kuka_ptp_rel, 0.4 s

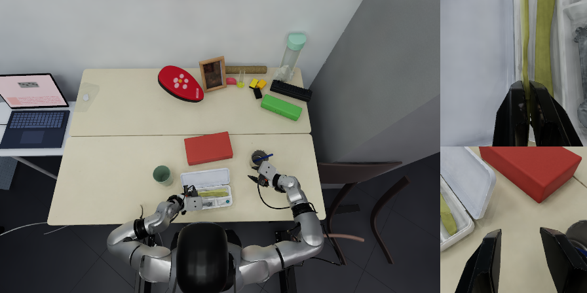R joints -42 -80 50 8 62 3 48, 317 -168 106, 41 74 -53, 88 -48 1, 34. L joints -31 58 -44 -49 -2 55 -30, 241 57 55, 48 -51 -72, -86 -12 -49, 4. Camera 73 -30 1009, 36 -1 -93, 1 -100 1

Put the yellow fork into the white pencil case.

R: PTP_REL {A1 -3.69, A2 10.53, A3 0.10, A4 8.61, A5 7.56, A6 7.38, A7 6.56}
R: GRIP(34.5)
L: PTP_REL {A1 0.90, A2 -1.49, A3 -6.65, A4 4.25, A5 5.70, A6 -3.14, A7 4.63}
L: GRIP(0.0)
